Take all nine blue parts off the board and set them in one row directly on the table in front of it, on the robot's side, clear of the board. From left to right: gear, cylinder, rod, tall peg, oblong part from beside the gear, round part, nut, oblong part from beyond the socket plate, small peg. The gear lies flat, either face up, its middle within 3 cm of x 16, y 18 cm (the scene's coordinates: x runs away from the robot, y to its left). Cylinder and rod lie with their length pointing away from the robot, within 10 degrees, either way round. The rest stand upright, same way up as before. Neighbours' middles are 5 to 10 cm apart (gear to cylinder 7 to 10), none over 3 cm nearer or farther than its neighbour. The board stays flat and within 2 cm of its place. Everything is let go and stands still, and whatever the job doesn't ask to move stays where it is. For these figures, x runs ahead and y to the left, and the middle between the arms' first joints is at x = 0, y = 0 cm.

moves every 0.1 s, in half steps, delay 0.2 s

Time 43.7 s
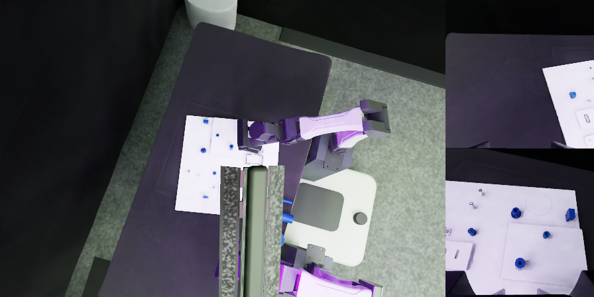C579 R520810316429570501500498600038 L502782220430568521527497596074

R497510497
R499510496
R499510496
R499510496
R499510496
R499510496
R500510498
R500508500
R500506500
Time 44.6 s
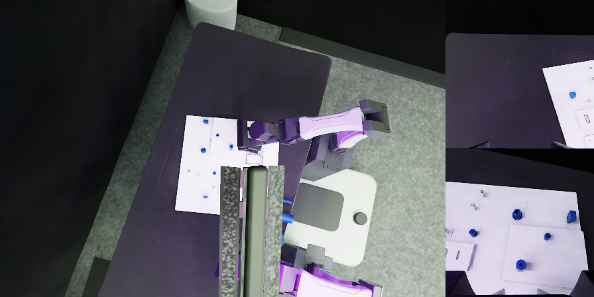C579 R519810315429570500499498600038 L502782220430568521527497596074

hold
hold
hold
hold
hold
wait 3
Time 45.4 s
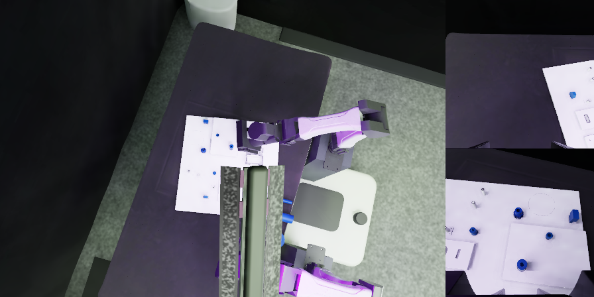C579 R519811315429570500498498600038 L502782220430568521527497596074

R488514501
R474526502
R476524501
R474520502
R470506503
R464504502499500506500
R466504503
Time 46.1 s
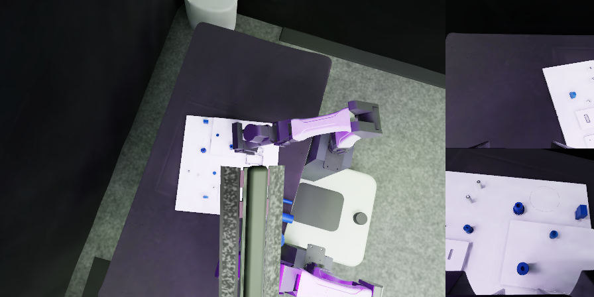C579 R517817315431573500497498600038 L502782220430568521527497596074

R468496503499502506500
R466486503500502510500
R464482502500502510500
R464484502500502510500
R464486502500502508500
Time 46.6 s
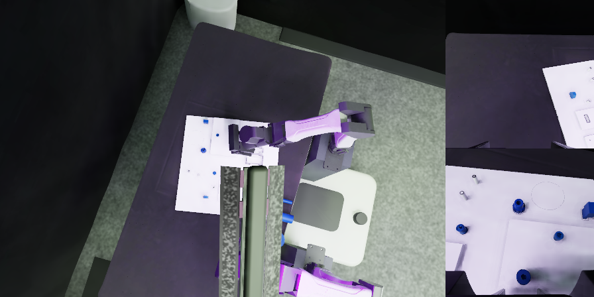C579 R515822315432574499497498600038 L502782220430568521527497596074

R470486503500502508500
R474482502500502508500
R478478503500502508500
R478476503500502508500
R480478502499502506500
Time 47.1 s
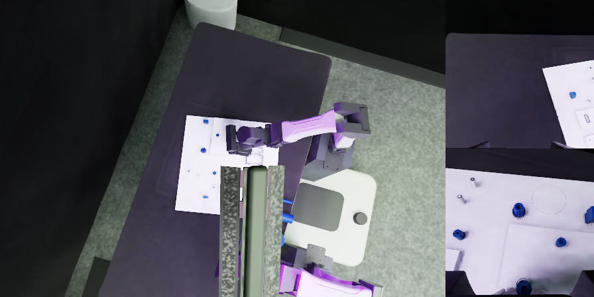C579 R512823315431573499497498600038 L502782220430568521527497596074

R480478502499502506500
R480478502499502506500
R482480504499502506500
R482480504501502506500
R482480502501502506500
R482480504501502506500
R482480502499502506500
R482480502499502506500
R482480502499502506500
R484480503
R484480503
R484480503
R484480503
R484480503
R484482503
R488486503
R494492501
hold
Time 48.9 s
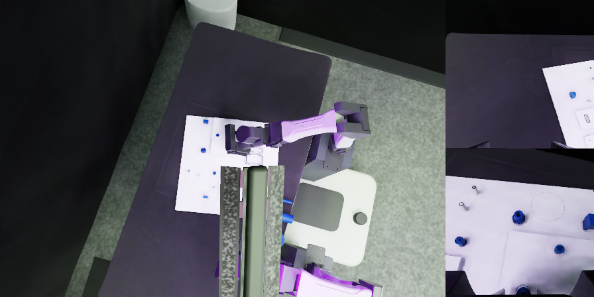C579 R510821315429571499497498600038 L502782220430568521527497596074

hold
R498498500500500500462
R498498500500500500462
R498498500500500500477
R500500498500500500488
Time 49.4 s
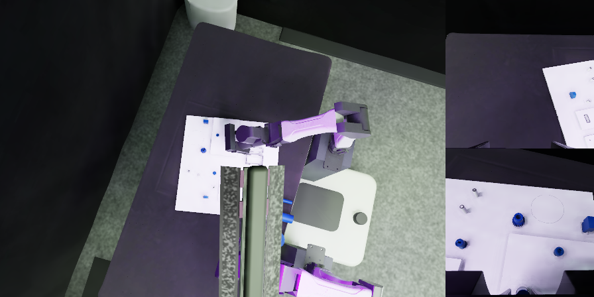C579 R510821315429571500498498600013 L502782220430568521527497596074

R500500500500500500488
R500500500500500500488
R500484498
R500470498
R500440498
R502414500
R529394481498494502490
R556384465499490504490
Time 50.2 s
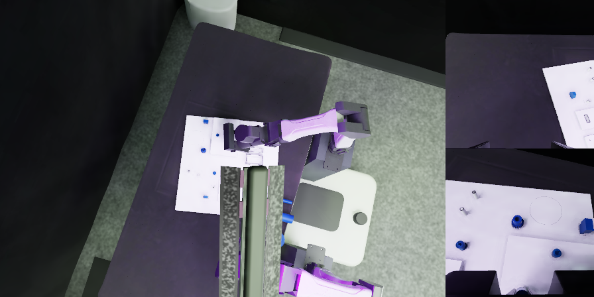C579 R509817315431572500498498600013 L502782220430568521527497596074

R602416441500482498490
R632452422500474492490
R650494411501468487490
R661524415502466481490
R660536419504464481490
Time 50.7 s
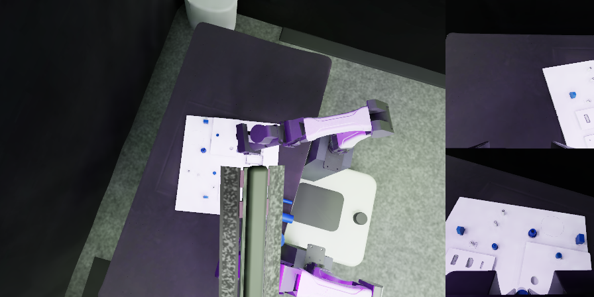C579 R522796304425565491486498599013 L502782220430568521527497596074

R655532423505460485490
R648534426504458489490
R641538432504456489490
R630558440506456489490
R621576446506458489490
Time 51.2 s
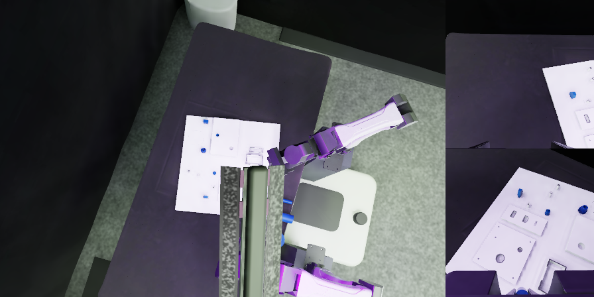C579 R549798286433568470458498591013 L502782220430568521527497596074

R589596468506470490490
R556604484505482493490
R521588495502494498490
R503566495
R494538493495500505490
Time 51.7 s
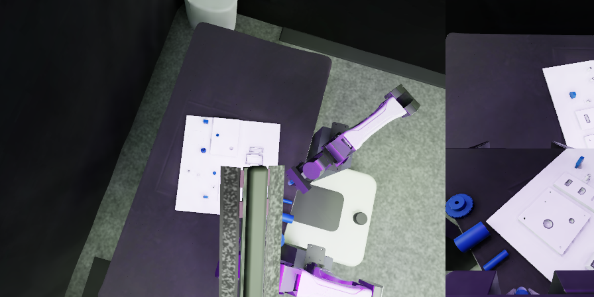C579 R567815279445574460440499580013 L502782220430568521527497596074

R494524491495500507490
R497518495497500505490
R502520498
R504524501
R507526503
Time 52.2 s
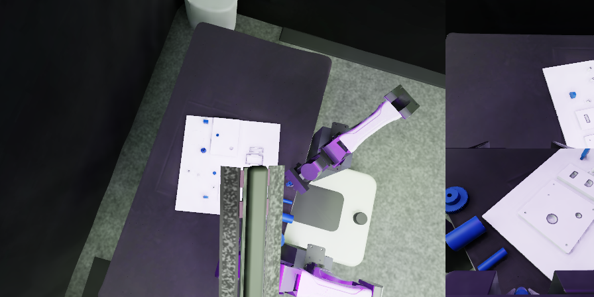C579 R565819278443571459440499580013 L502782220430568521527497596074

R509524504
R509522504
R509520504
R510522506
R511520506
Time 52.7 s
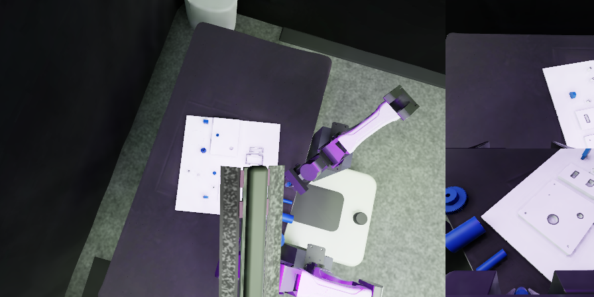C579 R565820278443571458440499580013 L502782220430568521527497596074

R511520506
R511518506
R511518506
R511518506
R511518506
R511518506
R510516506
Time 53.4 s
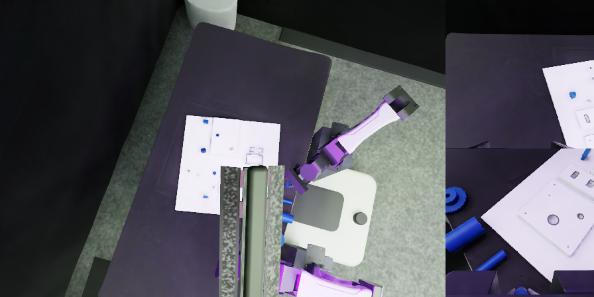C579 R565821278443571458440499580013 L502782220430568521527497596074

R505508505
R503504503
R503504503
R503504503
R503504503
R503504503
R503504503
R503504503
R503504503
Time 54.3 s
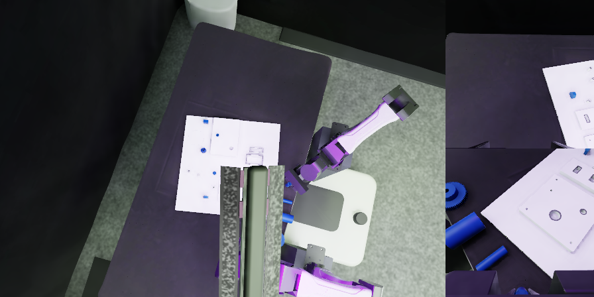C579 R565823278443571459440499580013 L502782220430568521527497596074

R503504503
R503504503
R503504503
R503504503
R505504503
R503504503
R503502503
R503502503
R503504503
R503504503502500498521
R503504503502500498521
R503504503502500498520
hold
R500496500
R498494498
